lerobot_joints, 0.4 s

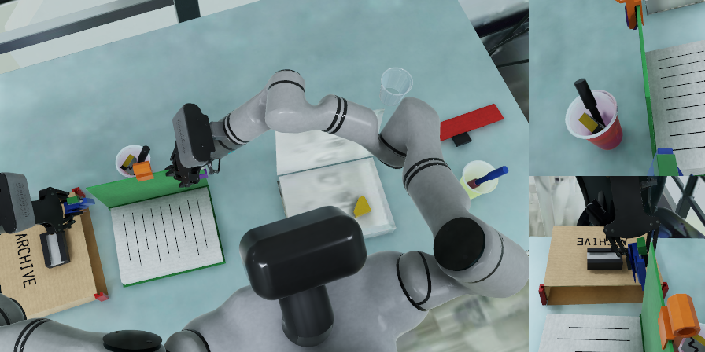R joints 66 106 -106 -83 -114 -74 155, 359 122 197, 14 63 -76, 99 -9 11, 3. L joints -33 -76 74 34 98 98 -54, 377 329 128, 18 -60 -78, -96 8 -28, 22. Camera -68 83 1194, 34 -12 -93, -32 -95 0
{"right_j1.pos": 66.1, "right_j2.pos": 106.0, "right_j3.pos": -105.8, "right_j4.pos": -83.1, "right_j5.pos": -114.4, "right_j6.pos": -74.4, "right_j7.pos": 155.0, "right_grip.pos": 5, "left_j1.pos": -33.2, "left_j2.pos": -75.7, "left_j3.pos": 74.5, "left_j4.pos": 34.0, "left_j5.pos": 97.5, "left_j6.pos": 98.2, "left_j7.pos": -54.4, "left_grip.pos": 34}

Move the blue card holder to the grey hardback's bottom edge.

{"right_j1.pos": 67.5, "right_j2.pos": 105.8, "right_j3.pos": -104.5, "right_j4.pos": -79.0, "right_j5.pos": -111.9, "right_j6.pos": -74.8, "right_j7.pos": 152.7, "right_grip.pos": 0, "left_j1.pos": -33.3, "left_j2.pos": -75.6, "left_j3.pos": 74.5, "left_j4.pos": 33.9, "left_j5.pos": 97.5, "left_j6.pos": 98.3, "left_j7.pos": -54.3, "left_grip.pos": 0}
